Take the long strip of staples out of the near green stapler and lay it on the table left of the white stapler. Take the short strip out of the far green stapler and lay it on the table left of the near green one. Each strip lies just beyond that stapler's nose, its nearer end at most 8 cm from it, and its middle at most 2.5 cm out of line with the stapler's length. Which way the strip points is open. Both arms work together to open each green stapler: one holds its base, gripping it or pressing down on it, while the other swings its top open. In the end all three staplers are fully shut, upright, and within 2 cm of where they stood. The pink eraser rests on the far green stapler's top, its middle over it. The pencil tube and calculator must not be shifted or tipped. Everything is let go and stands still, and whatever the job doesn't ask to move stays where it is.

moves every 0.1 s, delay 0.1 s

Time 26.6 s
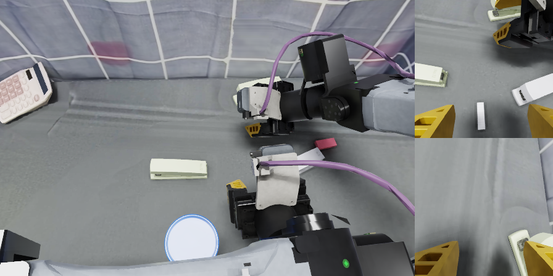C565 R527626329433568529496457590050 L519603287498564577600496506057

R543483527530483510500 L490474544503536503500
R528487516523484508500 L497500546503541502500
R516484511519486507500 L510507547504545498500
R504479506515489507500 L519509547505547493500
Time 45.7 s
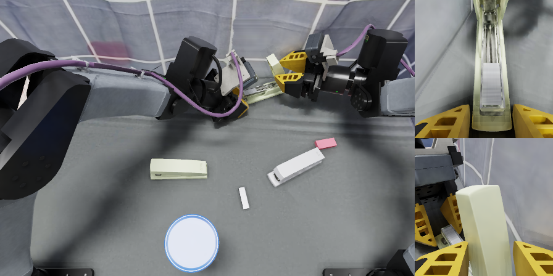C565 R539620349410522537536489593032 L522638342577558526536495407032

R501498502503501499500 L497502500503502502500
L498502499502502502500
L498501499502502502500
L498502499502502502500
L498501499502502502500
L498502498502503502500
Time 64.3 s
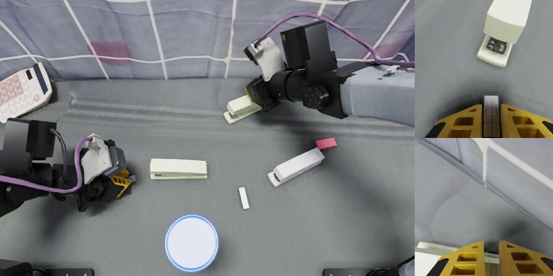C565 R526628343462577551580500560016 L459638293573565520537487408017

R514475487498490498520 L496487513512499503521
R525467478497480497500 L495478514512499504500
R535471471498471497500 L503458518511498504500
R541477469500465497500 L514437522510499501500
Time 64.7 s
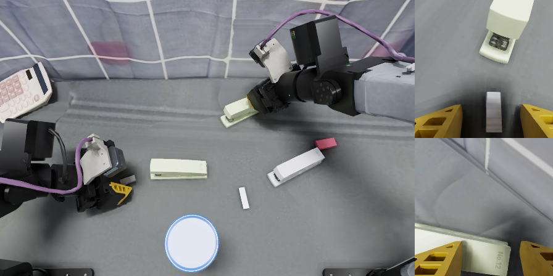C565 R532626339461580545575500566044 L458637293571567521538488408044

R538487465500460497500 L534429536511499500500
R535494459499457497500 L548433542509497499500
R534495457499456498500 L557450544505495500500
R535492458500455499500 L560460548504492500500
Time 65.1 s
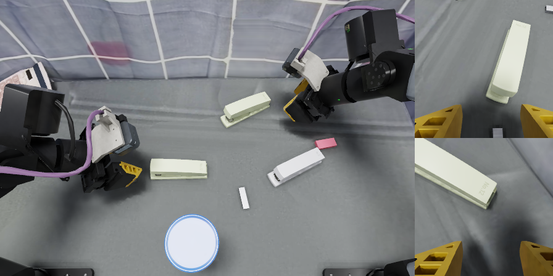C565 R548626330454584528552500586044 L469622300570569522535494407044

R535490461500455500500 L562469554505490499500
R535493461499455501500 L566472558508490497500
R532497460497458501500 L569478562511490496500
R529497459496461501500 L572480564513491494500
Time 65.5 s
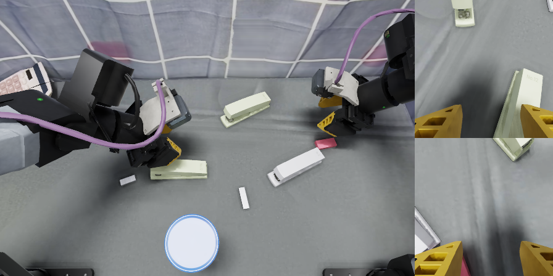C565 R563626321452587510516498599044 L486622310562576518539490409044

R519494467497469502500 L568481561514491493500
R514492475497477502500 L564480557514492492500
R507491483497485502500 L550476548514494491500
R503491488496491503500 L541472540514495490500
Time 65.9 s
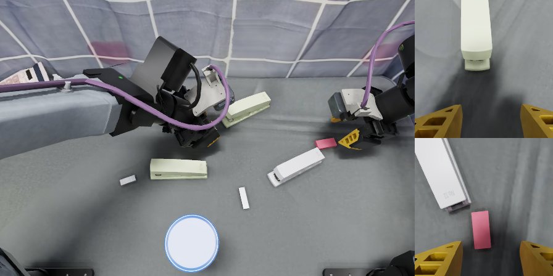C565 R570627314452587495488499599044 L503629321557579521544492411044

R501491492496495503500 L528467531513497489500
R500491494496498503500 L524465526513498489500
R500491495496499502500 L521464523513499489500
R500491496496500502500 L521464522513499489500
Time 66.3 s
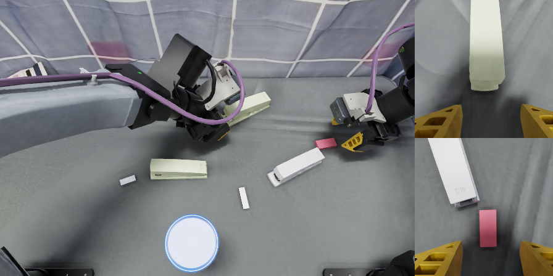C565 R570627313452587493483499598044 L507630324556579523547493412044

R500492495496500502500 L521464521513499489500
R499495494496500502500 L521464521513500489500
R498497494496500502500 L520466520512500490500
R498499496498500502500 L516472516511500491500
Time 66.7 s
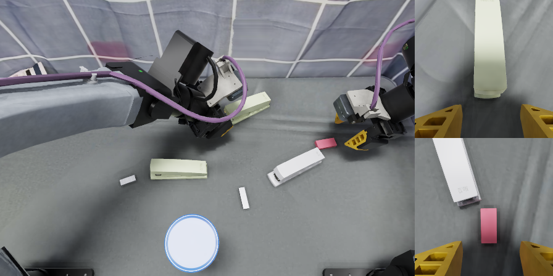C565 R571625312451587491482501598044 L509627326558577526547494412044

R498499499 L510479511508500493500
L505486506505500496500
L502490503503500497500
L501492501
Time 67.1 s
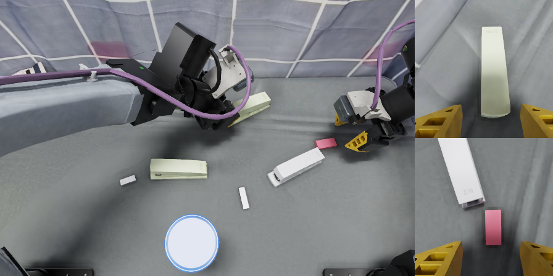C565 R570625312451586489482502598044 L512623330562572531547497412044

L500494500
L499495499
L499496499
L498499498
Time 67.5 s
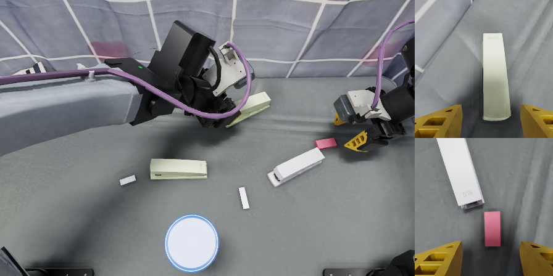C565 R570625312450586489482502598044 L513621330563570532547498412044

L498502498
L498504498
L498504498
L498504498
L498504498
L498504498
L499504498
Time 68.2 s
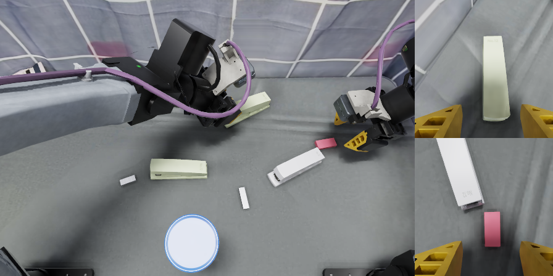C565 R570625312450586489482502598044 L513621330564570533547498412044

L499503498
L499502499
L500502499
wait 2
R499503500 L502503500
R498506500 L504506501
R495512501 L509511502
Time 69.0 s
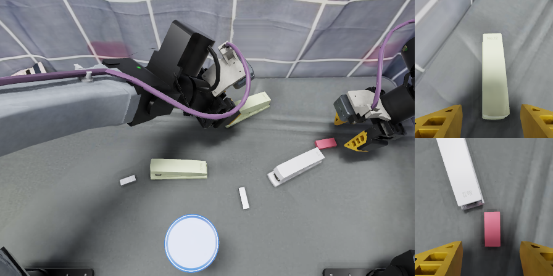C565 R570625312450586489482502598044 L512621330563570532547498412044

R493517501 L513516502
R493519503500499500500 L516520504
R493521503 L517525506
R492521503 L515525508
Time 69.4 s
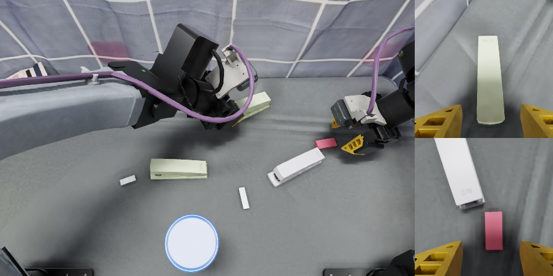C565 R570629312450586490482501598044 L515624329564570531547497412044

R492520502 L514520510
R494517502 L514514512
R495515502 L514511513503499500500
R495514501 L513510513503499500500
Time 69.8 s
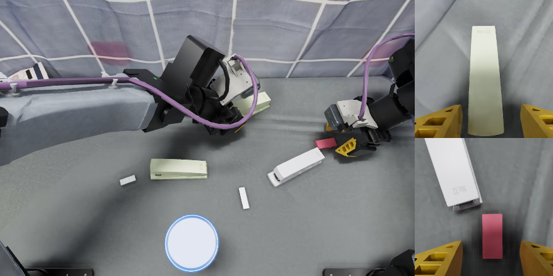C565 R569633312450586490481500598044 L516629329563571530547496412044

R495514500 L512511512
R495512500 L511511510
R495511500 L510511510
R495509500 L509509509
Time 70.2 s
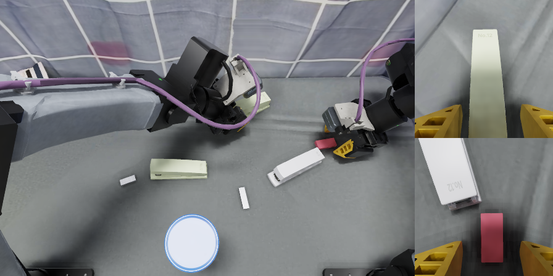C565 R569635312450586491482500598044 L518630330563571531547496412044

R495508499 L508508509
R495507498 L508507509
R495506498 L508507508
R495506498 L508507508
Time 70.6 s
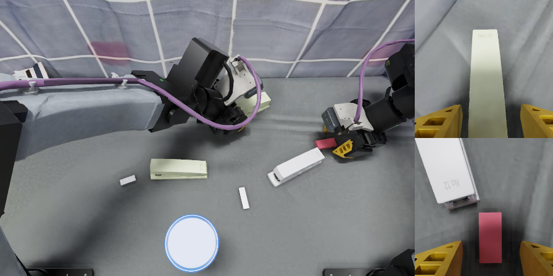C565 R569636313450586491482500598044 L518630330564571531547497412044

R495506498 L507507508
R495505498 L506507506
R497503499 L503504504
L501501502
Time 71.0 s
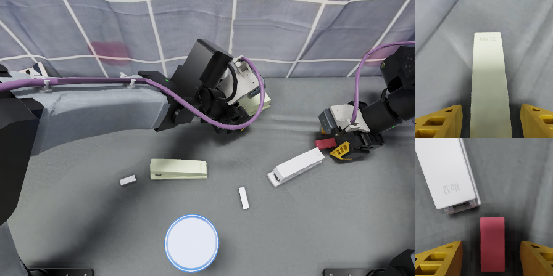C565 R568637312450586489481501598044 L519632332563571532547498412044

L501499502
hold
hold
hold
